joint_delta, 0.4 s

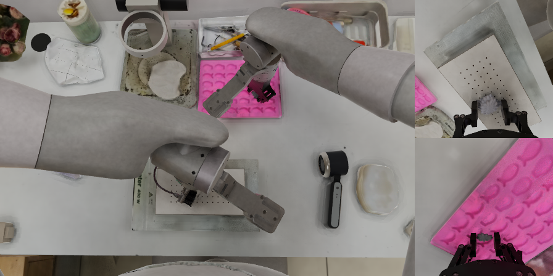R joints 86 17 -120 -68 14 6 59, 469 -94 21, 0 0 -100, 75 67 0, 25. L joints -117 18 117 -125 -63 53 -34, 233 30 172, 0 0 -100, -88 48 0, 35. Camera 146 -9 878, 24 4 -97, 0 -100 -4

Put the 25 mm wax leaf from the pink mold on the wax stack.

R500500500499499500498491 L491497510500491491507499
